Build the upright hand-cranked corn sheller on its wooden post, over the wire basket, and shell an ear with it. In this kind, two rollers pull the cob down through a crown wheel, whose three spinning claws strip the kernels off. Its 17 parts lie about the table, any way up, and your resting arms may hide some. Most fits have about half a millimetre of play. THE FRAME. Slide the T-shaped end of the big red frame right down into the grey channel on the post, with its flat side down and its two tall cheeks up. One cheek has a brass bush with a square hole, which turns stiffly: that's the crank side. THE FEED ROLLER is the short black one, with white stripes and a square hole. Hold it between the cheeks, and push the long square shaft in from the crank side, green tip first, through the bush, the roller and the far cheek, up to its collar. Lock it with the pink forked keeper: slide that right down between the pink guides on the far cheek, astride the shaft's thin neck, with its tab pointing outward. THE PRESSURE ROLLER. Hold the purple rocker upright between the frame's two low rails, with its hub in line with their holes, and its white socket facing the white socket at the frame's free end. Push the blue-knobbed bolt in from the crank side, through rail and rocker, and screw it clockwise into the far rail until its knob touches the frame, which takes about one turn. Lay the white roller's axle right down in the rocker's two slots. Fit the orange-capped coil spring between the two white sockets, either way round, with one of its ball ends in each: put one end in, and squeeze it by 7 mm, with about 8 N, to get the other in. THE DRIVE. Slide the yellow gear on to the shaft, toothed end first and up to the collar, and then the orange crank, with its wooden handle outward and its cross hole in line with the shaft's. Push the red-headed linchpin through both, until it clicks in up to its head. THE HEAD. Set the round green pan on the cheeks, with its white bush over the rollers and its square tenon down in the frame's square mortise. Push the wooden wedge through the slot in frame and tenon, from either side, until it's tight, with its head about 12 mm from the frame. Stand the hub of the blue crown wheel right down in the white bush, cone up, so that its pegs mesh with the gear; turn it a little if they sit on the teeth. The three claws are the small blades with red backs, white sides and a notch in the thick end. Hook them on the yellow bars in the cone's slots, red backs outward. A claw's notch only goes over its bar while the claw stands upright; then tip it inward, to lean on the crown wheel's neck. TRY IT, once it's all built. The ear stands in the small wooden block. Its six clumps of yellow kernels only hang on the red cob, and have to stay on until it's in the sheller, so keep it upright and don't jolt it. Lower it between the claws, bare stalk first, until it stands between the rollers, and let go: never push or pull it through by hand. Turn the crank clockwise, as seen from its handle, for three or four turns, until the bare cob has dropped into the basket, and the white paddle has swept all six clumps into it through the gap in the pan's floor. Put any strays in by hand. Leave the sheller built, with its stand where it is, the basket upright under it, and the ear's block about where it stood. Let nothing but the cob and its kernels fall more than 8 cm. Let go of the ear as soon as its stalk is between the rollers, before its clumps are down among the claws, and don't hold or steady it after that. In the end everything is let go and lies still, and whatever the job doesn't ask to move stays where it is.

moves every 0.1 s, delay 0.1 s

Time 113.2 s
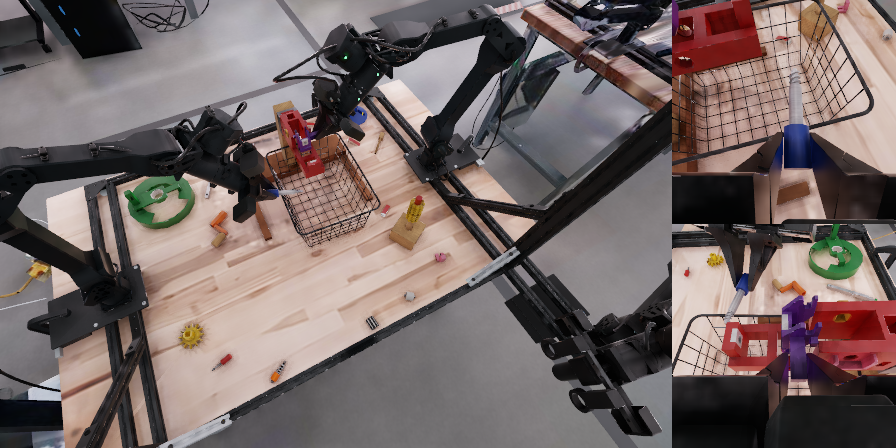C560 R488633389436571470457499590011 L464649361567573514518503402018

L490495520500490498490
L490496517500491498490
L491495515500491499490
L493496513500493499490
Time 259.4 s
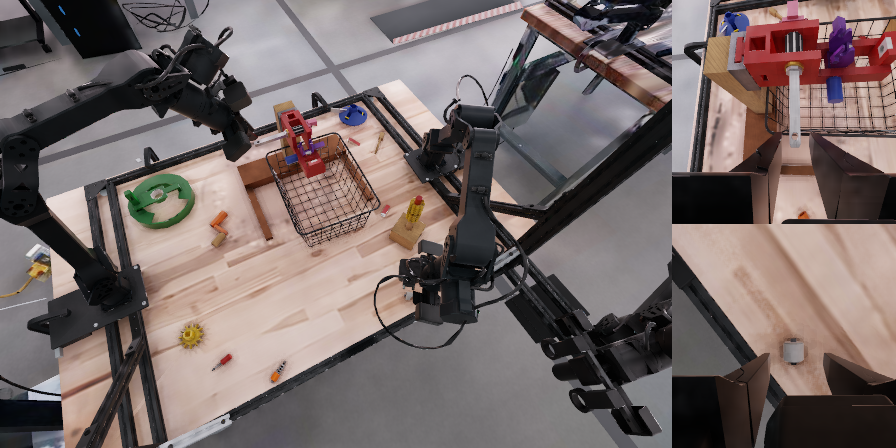C560 R547681312476597504516500599038 L454628385547581533542513410019

hold
hold
R499498499
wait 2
R498507499
R494523499
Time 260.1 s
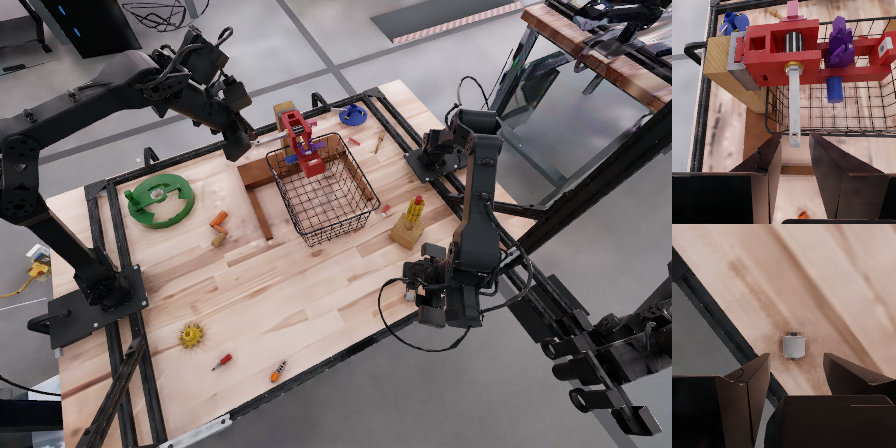C560 R548682312475597505516499599038 L454628384547581533542513410019

R492527501500499501500
R496516500
R498503499
hold
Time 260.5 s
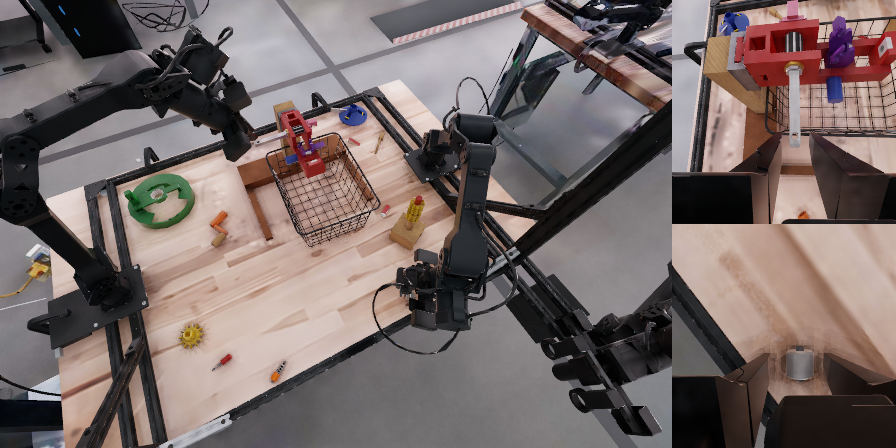C560 R546689311474596504515500599038 L454628384547581533542513410019

hold
hold
hold
hold
R500500501501500500463
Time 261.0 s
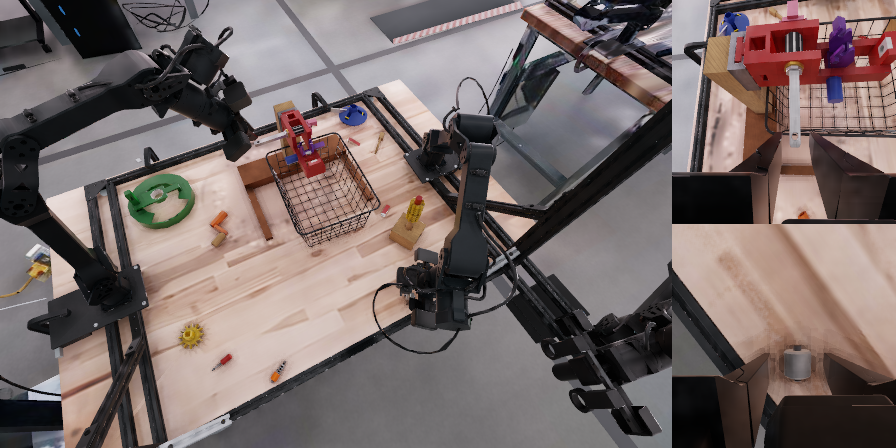C560 R546689312474596505515499599038 L454628384547581533542513410019

R501500500500500500462
R500500499500500500475
R500501501501500500482
R500500500500500500482
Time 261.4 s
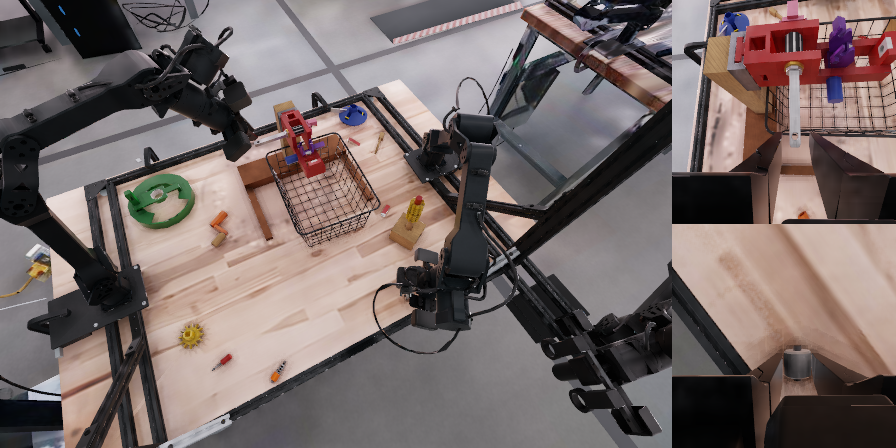C560 R546689312474596505515499599019 L454628384547581533542513410019

R500500501500500500482
hold
hold
hold
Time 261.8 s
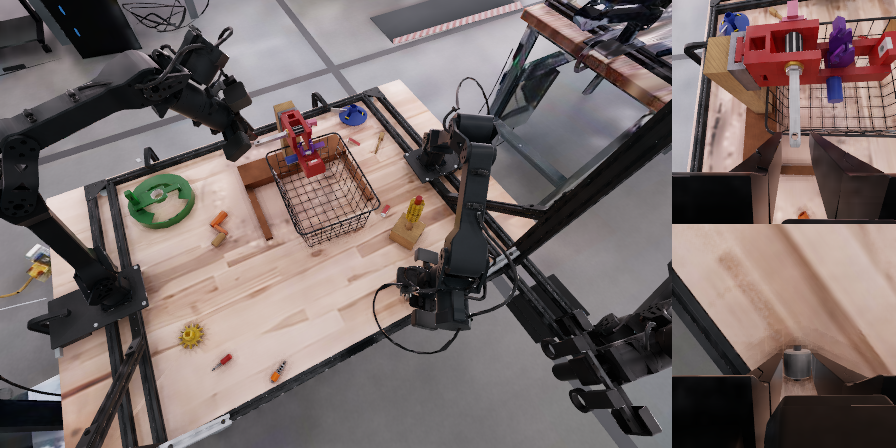C560 R546689312474596505515499599019 L454628385547581533542513410019

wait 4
R496495500
R485483501499498501490
R470465502499494503490
R456448507498492505490
R448436514498491506490
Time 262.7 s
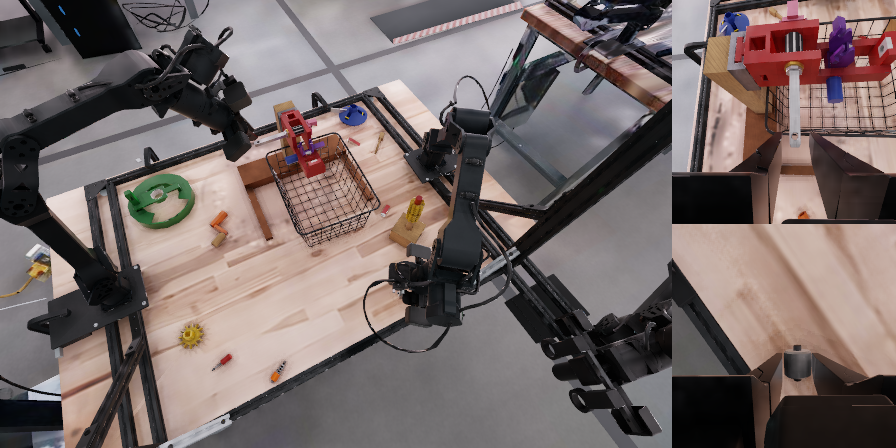C560 R538681312472596502510501599019 L454628385547581533542513410019

R445430524499490507490
R445426533500490509490
R449428541502490510490
R458433544503491509490
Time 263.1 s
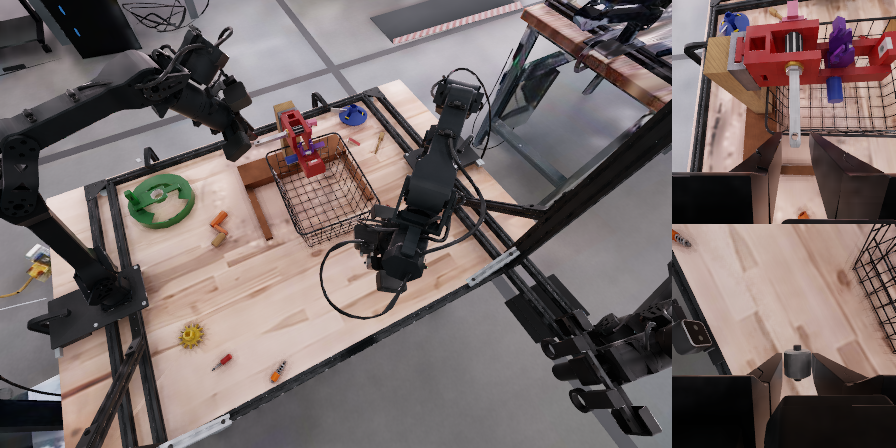C560 R519656320465594497498502600019 L454628385547581533542513410019

R468444542503493508490
R478457534502495506490
R487474522502497504490
R495489509
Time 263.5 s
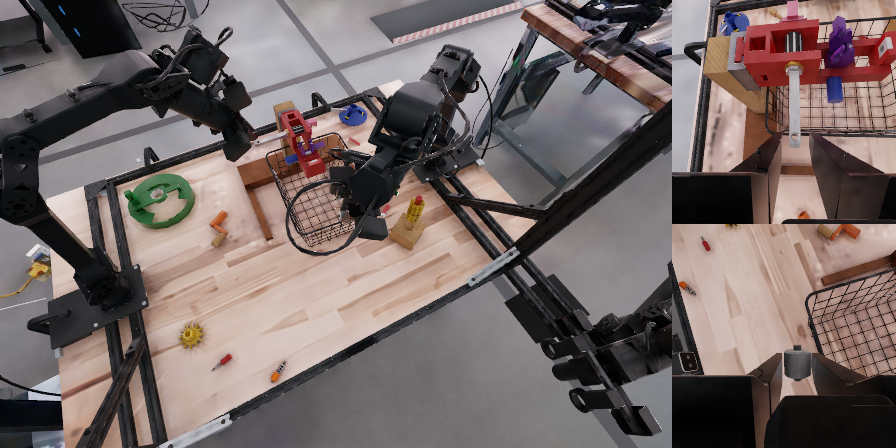C560 R504632336455589496487498599019 L454628385547581533542513410019

R500497502
hold
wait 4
R497500503
R490500513504498501490
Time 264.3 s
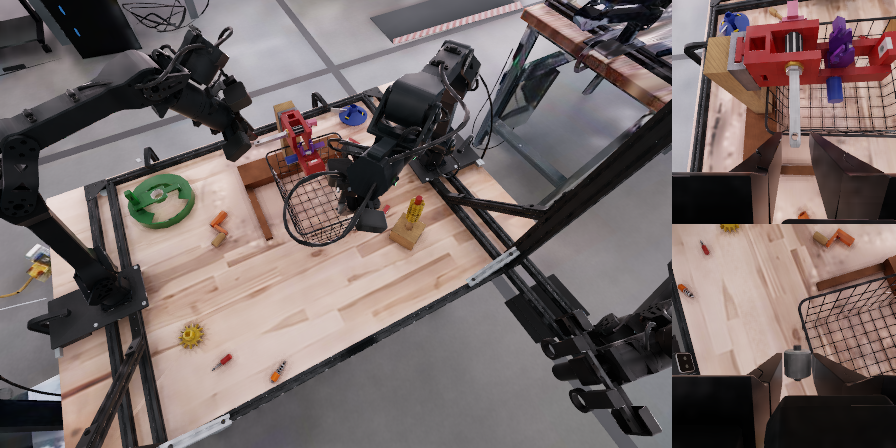C560 R504631337455589496486497599019 L454628385547581533542513410019

R482500525509496501490
R477501536513494501490
R474501545515493500490
R474502553517493499490
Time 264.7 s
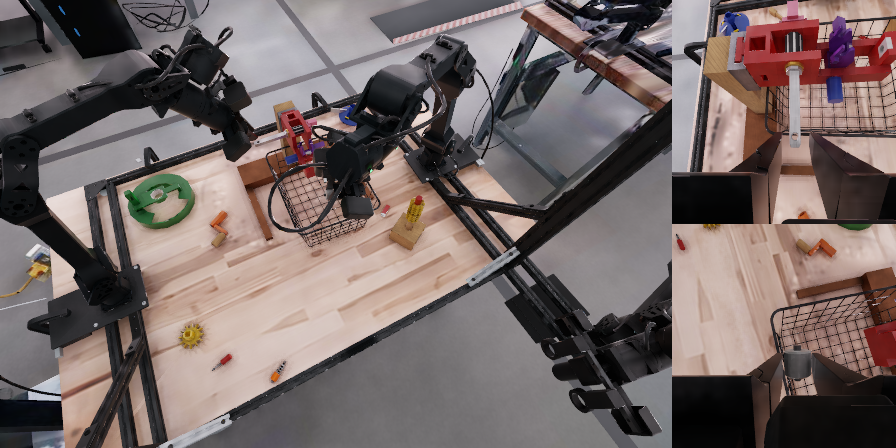C560 R496631348454589504480485597019 L454628385547581533542513410019

R476500556518492498490
R480501555518492497490
R484500552516493496490
R489501546514494495490
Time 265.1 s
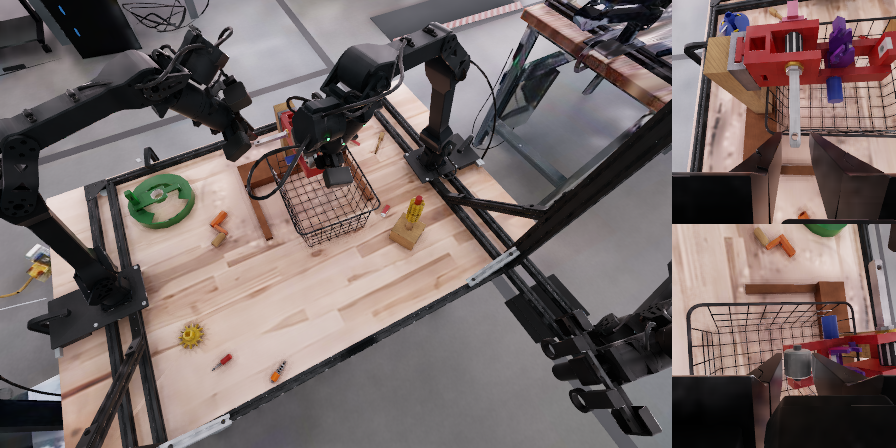C560 R486631370456588520469464588019 L454628385547581533542513410019

R492500536511495496490
R496501521506496497490
R499501508503498499490
hold
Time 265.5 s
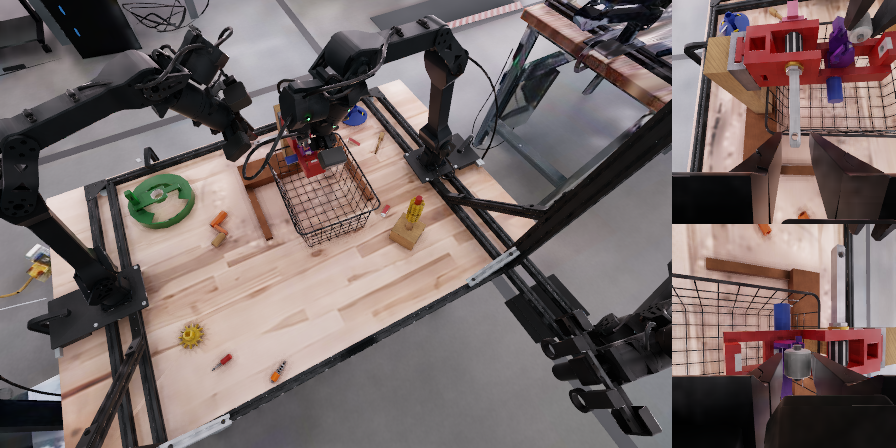C560 R484631382459587528462456581019 L454628385547581533542513410019

hold
hold
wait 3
R500501501
R500503502
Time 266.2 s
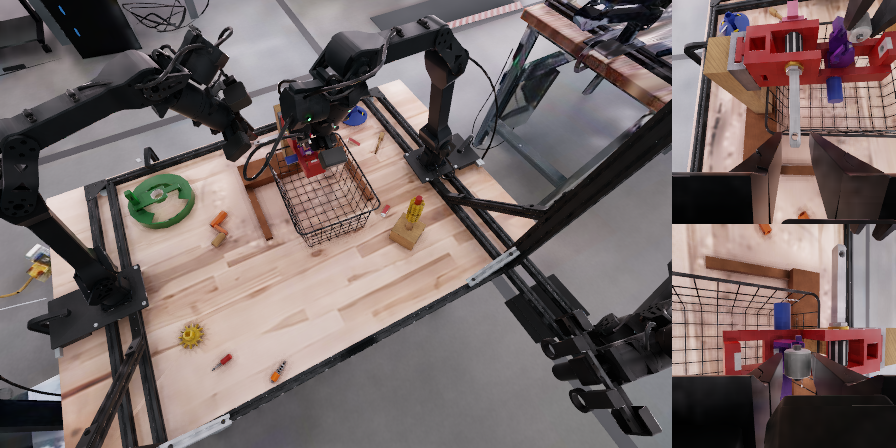C560 R484631382459587528461455580019 L454628385547581533542513410019

R500502501
hold
hold
hold
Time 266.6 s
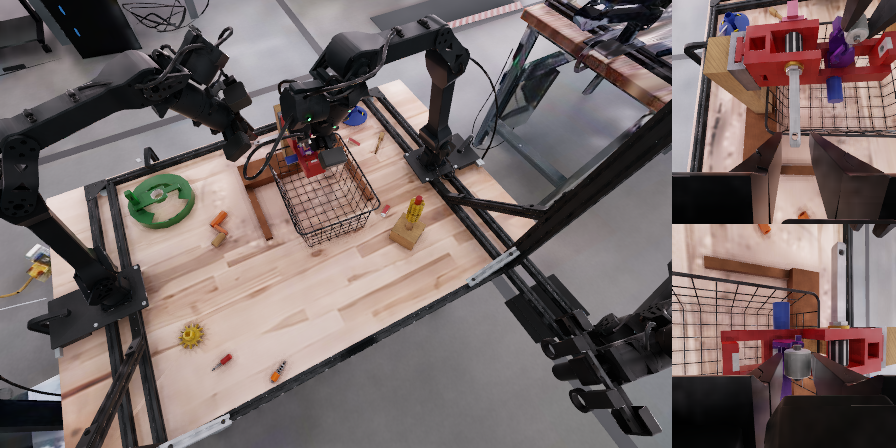C560 R484631383458587528461455581019 L454628385547581533542513410019

hold
R500502500
R499504501
R499503502
R499503502
R499504502
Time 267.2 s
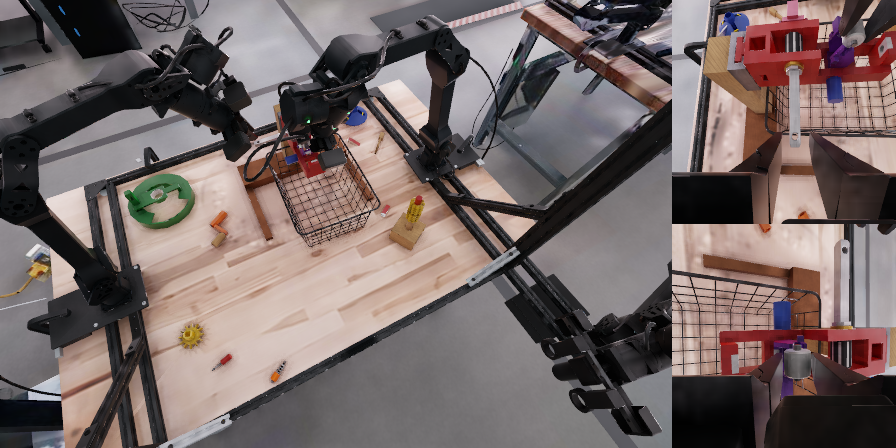C560 R483633383458587528461455581019 L454628384547581533542513410019

R499504502
R499503502
R500504502
R500504501
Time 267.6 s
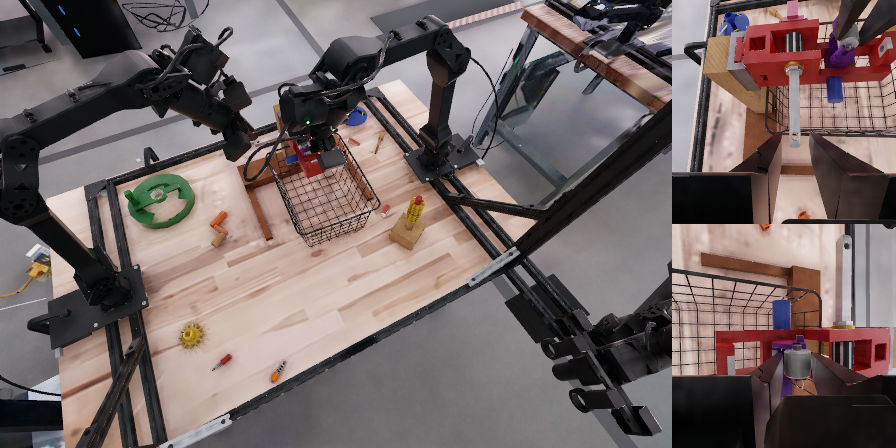C560 R483634384458587528461455581019 L454628384547581533542513410019

hold
hold
hold
hold
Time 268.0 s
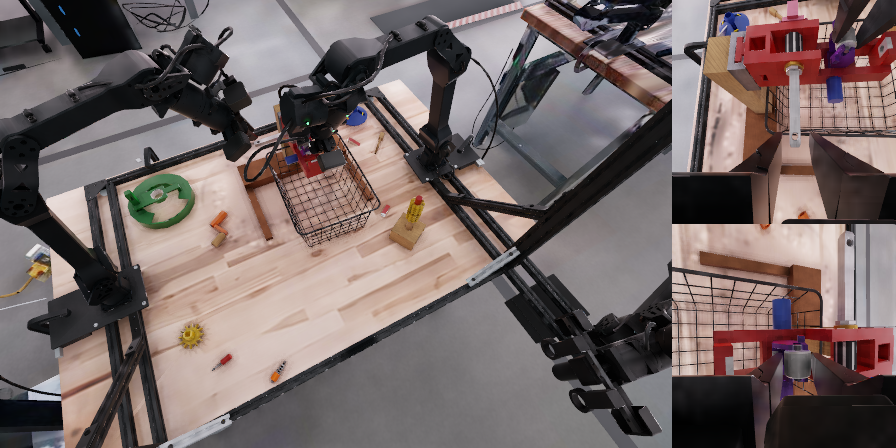C560 R483635384458587528461455581019 L454628384547581533542513410019

R499499502496499498490
R498499503491500496490
R498499503489500495490
R498500503490499495490
R498500504490500495490
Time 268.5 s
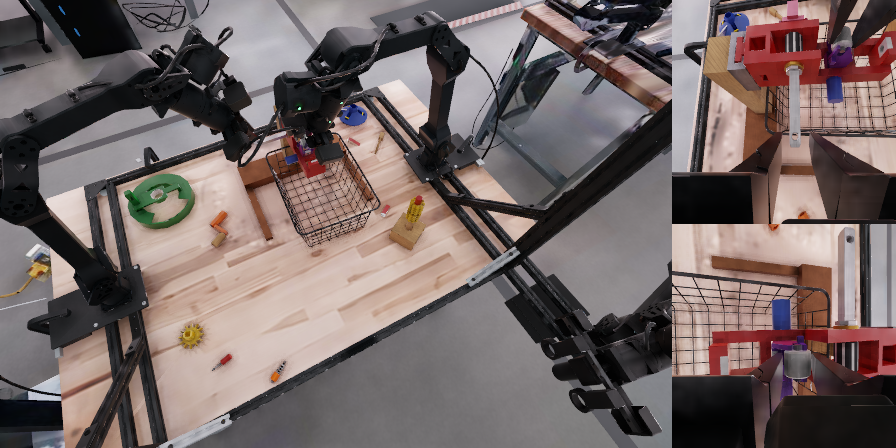C560 R482635385463591520460465585019 L454628384547581533542513410019

R498500503490500495490
R499500503489500495490
R499501503489499495490
R499501503490499496490
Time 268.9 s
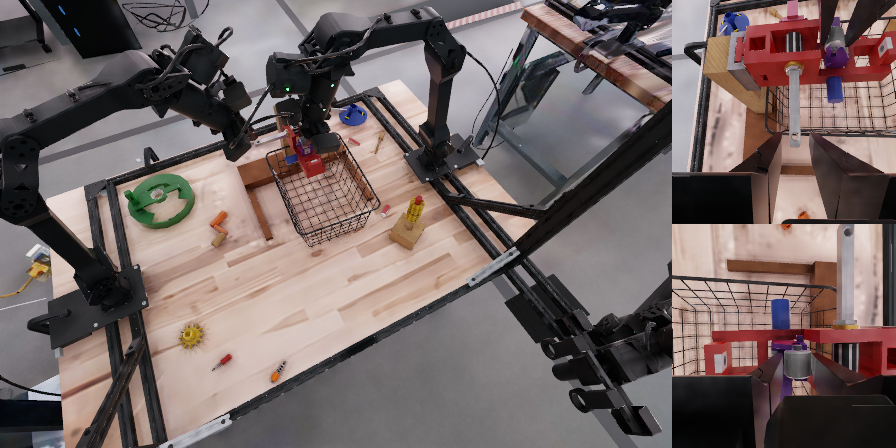C560 R482634387470595504458483589019 L454628384547581533542513410019

R499501502494500497490
hold
hold
hold
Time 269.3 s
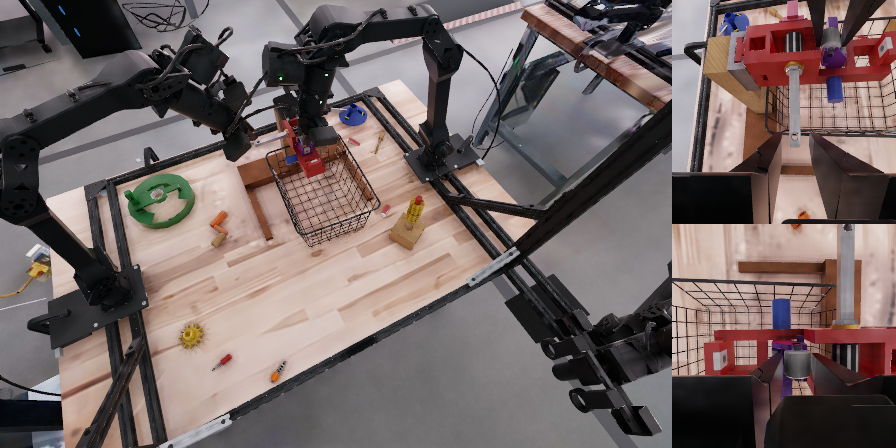C560 R482635387473596497457491590019 L454628384547581533542513410019

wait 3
R500500500501500500514
R500499500500500501506
hold
hold
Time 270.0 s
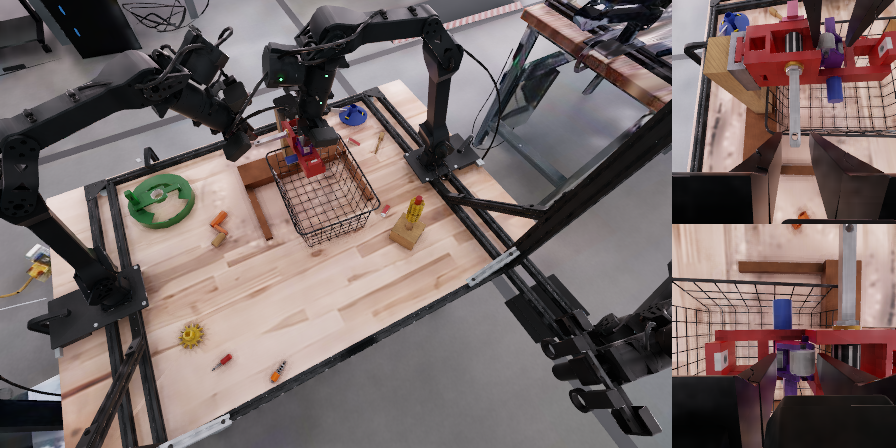C560 R482635387473596497457490590028 L454628384547581533542513410019

hold
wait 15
R502493500
R507479499
R508475501
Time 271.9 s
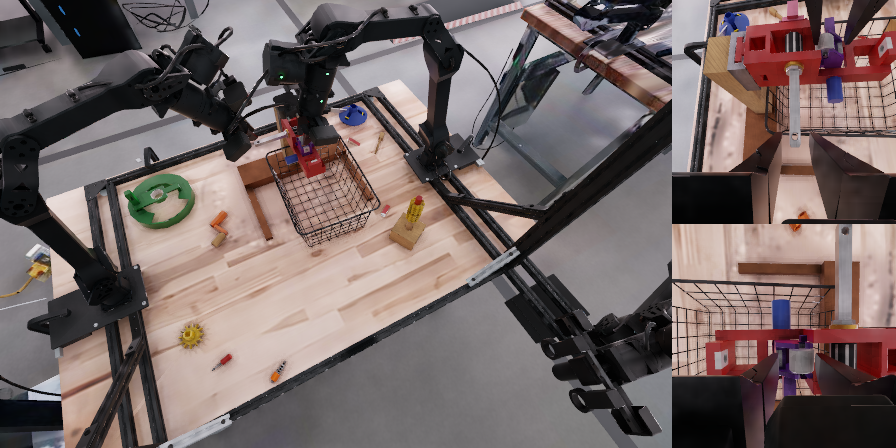C560 R482633387473596497457490590025 L454628384547581533542513410019

R505486501
R500497501
hold
hold
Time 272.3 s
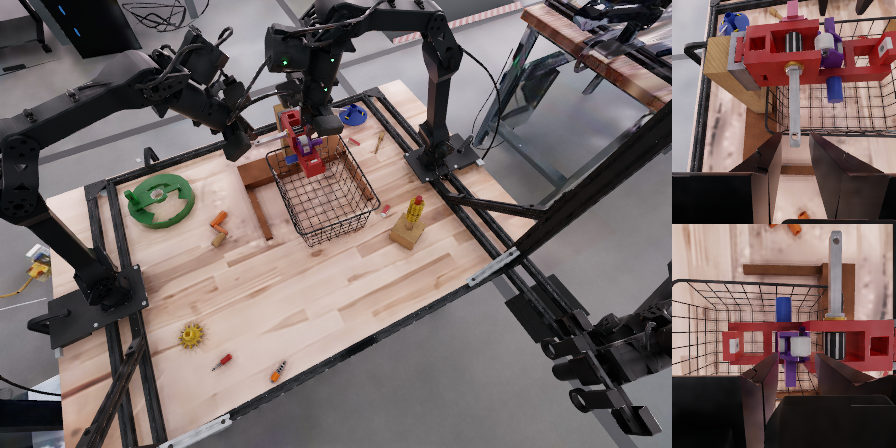C560 R484627387473596497457490590025 L454628384547581533542513410019

hold
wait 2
L501476500505500494511
L502451501510500489511
L507449492512505490507
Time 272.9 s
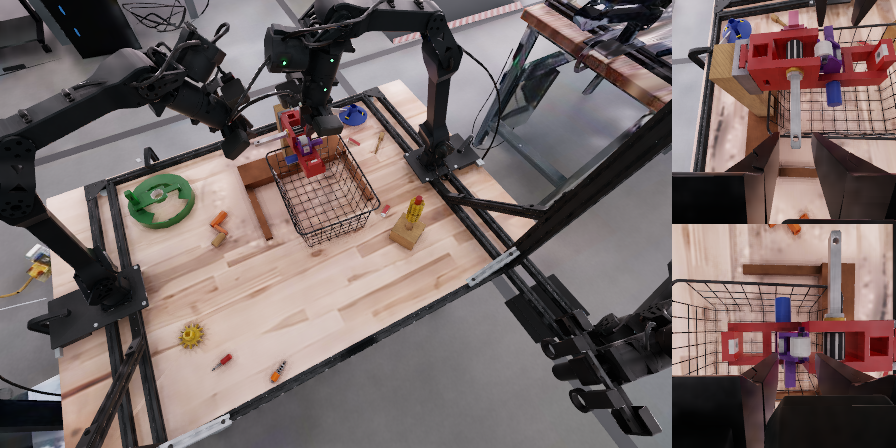C560 R484628387473596497457490590025 L454623385551578537542514410025

L512462483511510495500
L518482474510515501500
L521492471509517504500
L521499468508518506500
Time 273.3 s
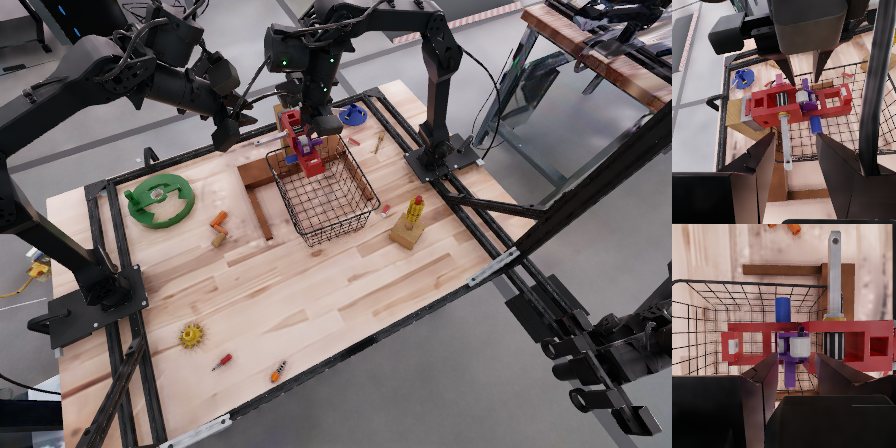C560 R484628387473596497457490590025 L460609378561569539529525408029

L520501469508518506500
L519501469508518506500
L518500467508518505500
L517500467508518505500
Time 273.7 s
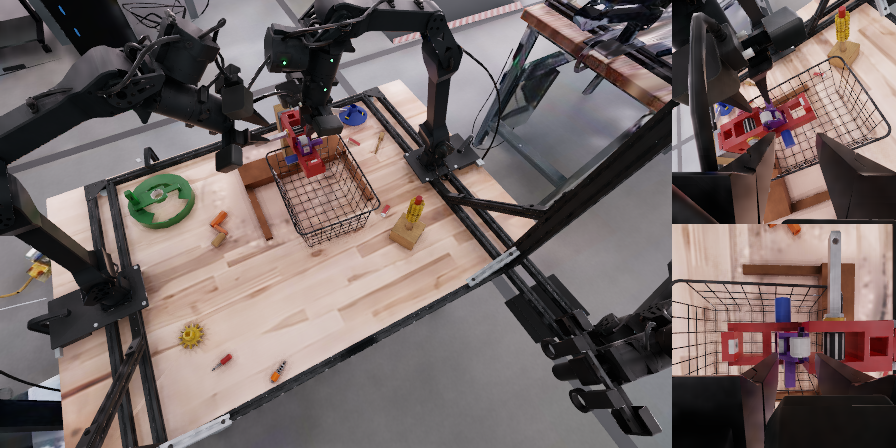C560 R484628387473596497457490590025 L468609365565570530503537407029

L516502466508518505500
L514501465509518505500
L513501465509518504500
L512500465509518504500
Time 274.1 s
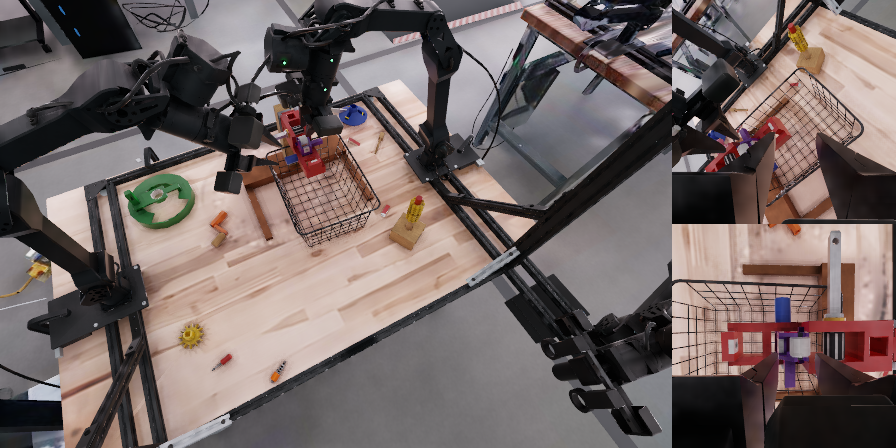C560 R484628388473596497457490590025 L474609351567571521478547415029

L512500464509519504500
L510501465509518504500
L509500464509519503500
L507501463509518502500
